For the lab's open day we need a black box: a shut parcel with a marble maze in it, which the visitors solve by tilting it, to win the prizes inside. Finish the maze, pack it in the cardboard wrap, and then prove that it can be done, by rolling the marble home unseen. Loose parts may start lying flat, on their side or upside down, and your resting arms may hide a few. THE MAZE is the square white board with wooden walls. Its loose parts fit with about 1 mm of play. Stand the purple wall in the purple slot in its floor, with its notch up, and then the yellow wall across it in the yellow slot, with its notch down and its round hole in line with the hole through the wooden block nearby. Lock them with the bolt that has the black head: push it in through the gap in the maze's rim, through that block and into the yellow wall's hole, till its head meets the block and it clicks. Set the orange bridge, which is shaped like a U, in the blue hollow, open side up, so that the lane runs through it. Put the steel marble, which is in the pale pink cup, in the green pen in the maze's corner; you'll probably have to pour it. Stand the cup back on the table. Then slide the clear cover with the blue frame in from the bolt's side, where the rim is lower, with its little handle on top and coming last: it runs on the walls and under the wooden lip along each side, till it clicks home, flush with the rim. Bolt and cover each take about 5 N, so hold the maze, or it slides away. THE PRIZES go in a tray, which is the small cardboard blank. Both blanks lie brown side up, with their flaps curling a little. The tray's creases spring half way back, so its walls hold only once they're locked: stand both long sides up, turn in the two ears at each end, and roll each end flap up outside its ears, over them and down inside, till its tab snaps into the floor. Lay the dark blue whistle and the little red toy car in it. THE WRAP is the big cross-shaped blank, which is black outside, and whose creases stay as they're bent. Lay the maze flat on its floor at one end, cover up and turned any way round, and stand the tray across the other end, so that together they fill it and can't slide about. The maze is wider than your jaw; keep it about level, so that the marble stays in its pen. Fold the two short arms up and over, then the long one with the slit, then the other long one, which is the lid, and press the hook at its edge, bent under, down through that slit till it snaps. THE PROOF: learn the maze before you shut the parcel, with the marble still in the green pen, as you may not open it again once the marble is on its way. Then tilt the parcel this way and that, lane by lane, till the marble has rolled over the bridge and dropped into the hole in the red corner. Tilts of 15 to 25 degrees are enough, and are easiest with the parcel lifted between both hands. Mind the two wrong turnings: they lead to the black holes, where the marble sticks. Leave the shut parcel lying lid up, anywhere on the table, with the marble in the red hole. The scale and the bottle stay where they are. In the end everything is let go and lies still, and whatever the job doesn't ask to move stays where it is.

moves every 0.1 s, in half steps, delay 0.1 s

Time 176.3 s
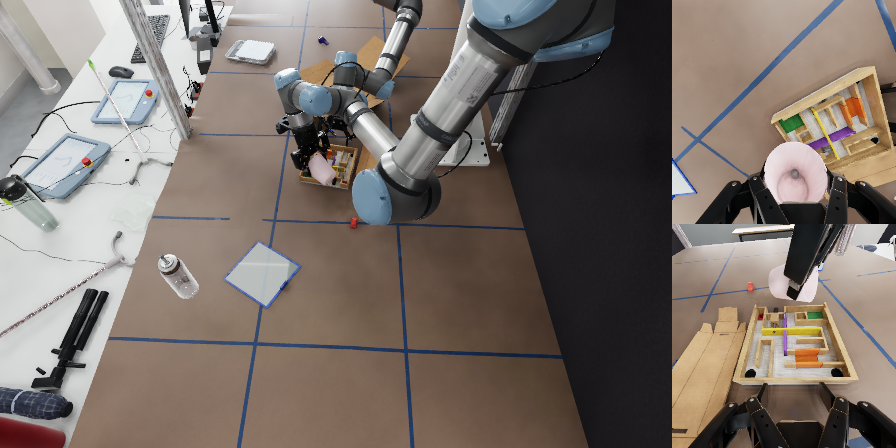C555 R497754511487581442402500522079 L482739470525594476568500573075

L496506504473500469490
L496500504477500473490
L496496504477500475490
L494492504477500475490
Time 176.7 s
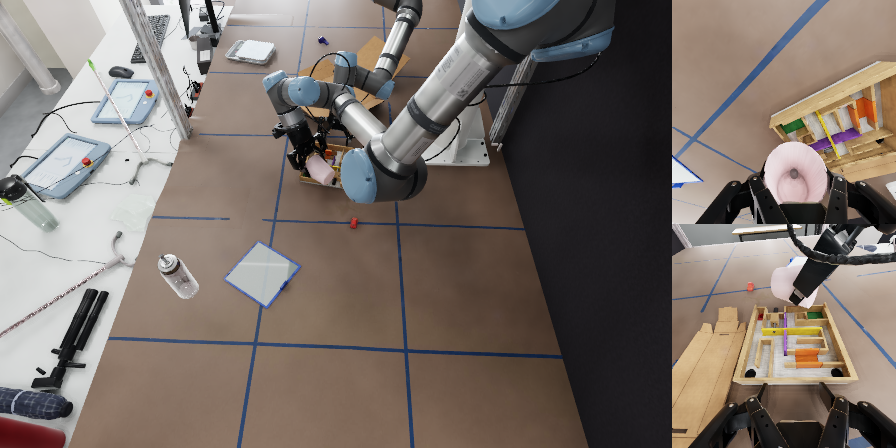C555 R497754511487581442402500522079 L482741470537586465568500573075

L494490504477500475490
L492490504477500473490
L492488504475500473490
L494490504481500479490
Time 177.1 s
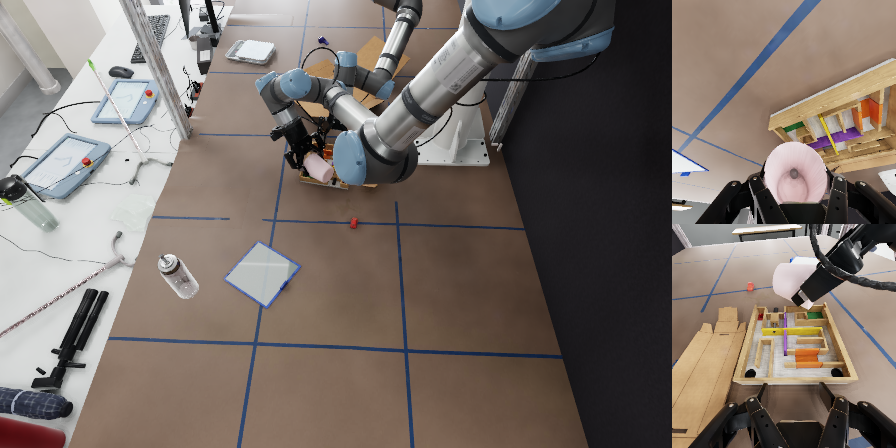C555 R497754511487581442402500522079 L481740471546578457568500573075

L496492502487500486490
L496494502492500492490
L498496500
hold
